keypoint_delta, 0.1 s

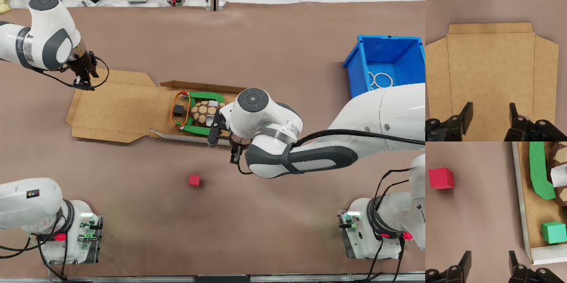R 80 910 309, -4 100 -3, 24 4 97, 50. L -437 870 566, -2 100 1, 11 -1 99, 49. Camera 1036, 0 93 36, 100 0 0

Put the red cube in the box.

R468507490492502517519498497 L498495491508500503505500494
